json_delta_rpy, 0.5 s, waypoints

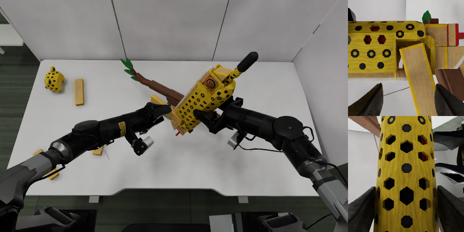R 303 -93 290, 51 76 -40, -73 63 27, 62. L 304 26 240, 46 -82 -35, -6 37 -93, 54. Camera 4 -2 856, 43 -1 -90, 2 -100 2

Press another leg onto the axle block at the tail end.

{"right": {"position": {"x": 0.1, "y": 0.0, "z": -0.4}, "grip": 0.21}, "left": {"position": {"x": 22.7, "y": 55.3, "z": 3.9}, "rotation": {"roll": 0.6, "pitch": 4.8, "yaw": 10.8}, "grip": 0.56}}
